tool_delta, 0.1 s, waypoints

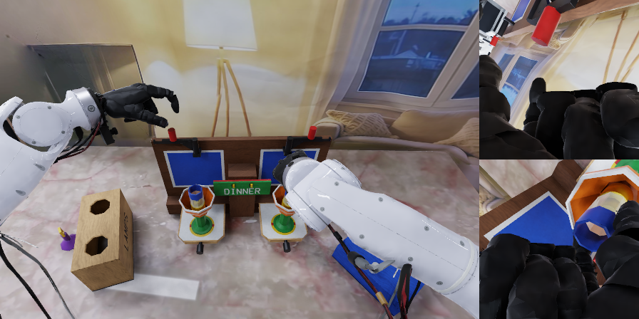R 130 511 410, 0 100 0, -7 0 -100, 29, tips -16 -128 181, -14 -171 183, -18 -134 104, -4 -136 98, 14 -135 95. L -159 346 492, 93 26 -26, 27 0 96, 38, tips 4 129 197, 6 179 186, 1 131 108, 14 131 99, 30 132 94. Camera 723, 0 70 71, 100 0 0

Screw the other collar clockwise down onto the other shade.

R500500500499500500471t500500500i500499500 L500500500501500499499t500499500i500500500
